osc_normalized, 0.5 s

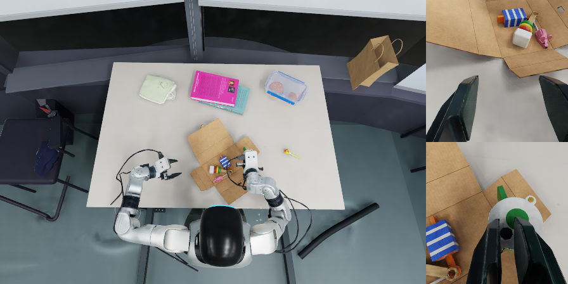R 330 -126 115, 80 5 -60, 7 -100 1, 10. L 275 181 114, 31 -80 -51, -93 -37 2, 53. Camera 57 32 1079, 33 -1 -94, 2 -100 1

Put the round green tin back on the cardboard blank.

[-0.127, 0.150, -0.108, -0.009, -0.002, -0.031, 1.00, 0.002, -0.009, -0.002, 0.012, 0.001, -0.010, -0.29]
